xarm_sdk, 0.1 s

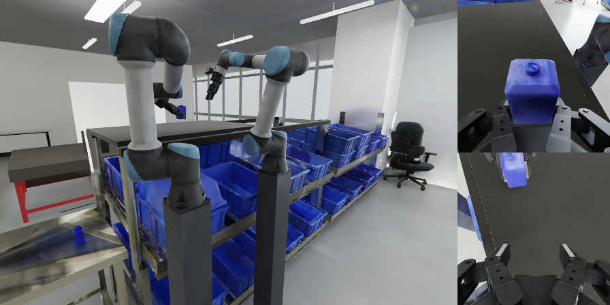R 388 -127 720, 15 40 -91, 94 -34 0, 65. L 410 70 620, -14 -76 -63, -98 18 0, 44. Camera -719 729 702, 72 -66 -23, -68 -74 0
right.set_servo_cartesian([388.0, -127.1, 720.4, 179.9, -25.0, 69.9])
right.set_gripper_position(647)
left.set_servo_cartesian([409.9, 70.3, 620.5, -180.0, -50.6, -100.2])
left.set_gripper_position(439)

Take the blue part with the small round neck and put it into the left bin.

right.set_servo_cartesian([388.4, -126.7, 721.3, 179.8, -25.0, 70.0])
right.set_gripper_position(650)
left.set_servo_cartesian([406.7, -2.8, 621.6, -180.1, -50.4, -104.8])
left.set_gripper_position(41)
